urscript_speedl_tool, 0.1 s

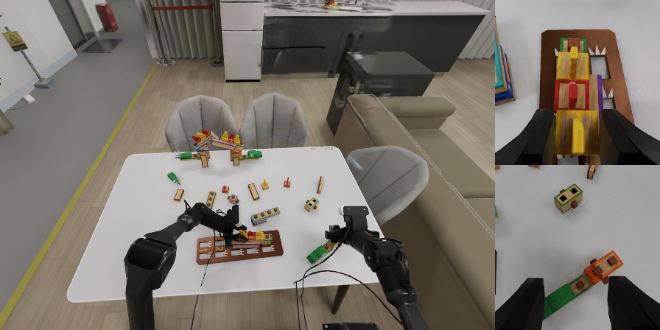R 311 675 353, 1 74 67, 100 0 0, 43. L -15 830 412, 71 70 0, 2 -3 -100, 30. Camera 907, 0 72 69, 100 0 0

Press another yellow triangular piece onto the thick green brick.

speedl(in_tool([0.000, 0.000, 0.000, 0.00, 0.00, 0.00]), a=5) # right
rq_move(117) # right
speedl(in_tool([0.000, 0.000, 0.000, 0.00, 0.00, 0.00]), a=5) # left
rq_move(255) # left
